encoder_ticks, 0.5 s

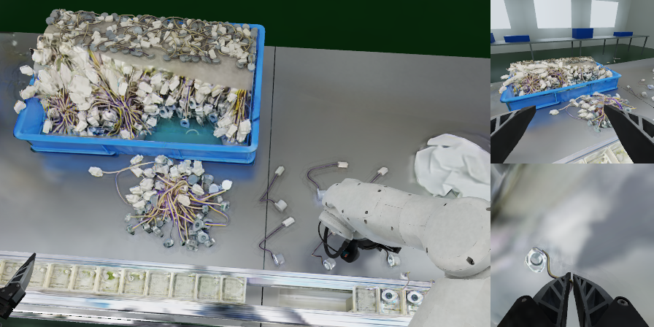R joints -158 63 111 -97 4 5 55, 385 -331 23, -2 -48 -88, 57 71 -40, 3. L joints 137 -74 -161 -125 -37 25 -65, 251 404 255, 89 -35 -28, -37 -93 -1, 80. Camera 95 -32 1041, 42 3 -91, 7 -100 0
252,2766,3314,948,2097,2105,2678,3,3609,1211,213,626,1623,2328,1306,80

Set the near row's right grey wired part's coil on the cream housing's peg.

466,2556,3323,926,2207,1842,2678,0,3609,1211,213,626,1623,2328,1306,80
